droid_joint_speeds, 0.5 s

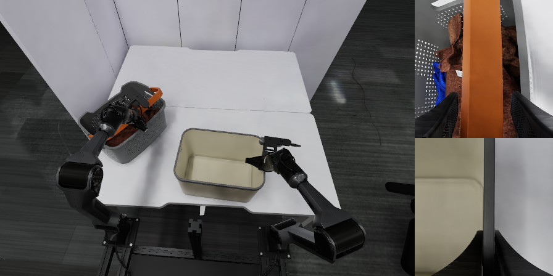R joints 23 69 -44 -11 51 32, 250 -248 179, 40 2 -92, -8 -100 -5, 8. L joints -2 92 -73 12 39 27, 433 303 225, 62 8 -78, -48 -75 -45, 49. Camera -190 -31 987, 57 2 -82, 5 -100 1

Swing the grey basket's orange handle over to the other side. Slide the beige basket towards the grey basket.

[0.00, 0.00, 0.00, 0.00, 0.00, 0.00, 1.00, 0.42, 0.16, -0.56, -0.70, 0.28, 0.79, 0.50]
